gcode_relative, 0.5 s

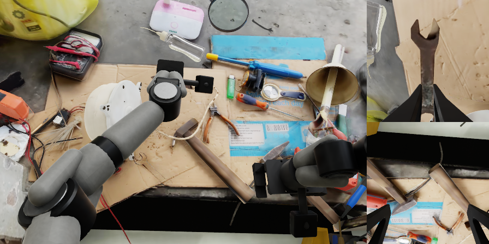R 312 -177 190, 2 0 -100, 1 100 0, 89. L 627 40 105, 47 -6 -88, -87 12 -47, 12. Camera 165 77 844, 42 -8 -90, -6 -100 6

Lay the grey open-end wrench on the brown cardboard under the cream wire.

T2 G91 G1 X18.2 Y1.2 Z-58.1 A-0.3 B-0.3 C0.5 S0.0
